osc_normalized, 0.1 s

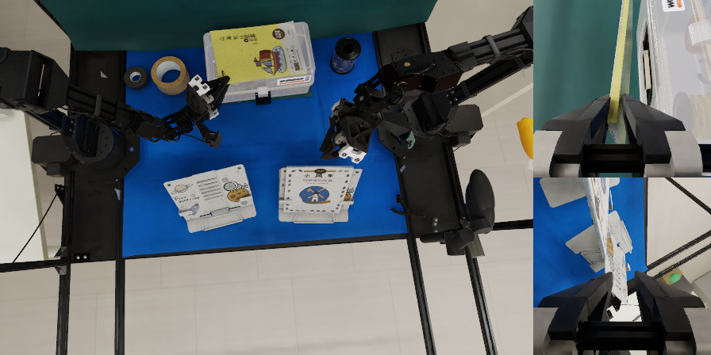R -128 -148 271, -39 48 -79, -87 10 49, 19. L 109 74 191, 61 -80 -1, -1 1 -100, 7. Camera -318 -2 941, 21 -1 -98, -8 -100 0

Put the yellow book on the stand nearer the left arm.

[0.000, 0.000, 0.000, 0.000, 0.000, 0.000, 0.34, -0.003, 0.000, 0.001, 0.000, 0.000, 0.000, 1.00]
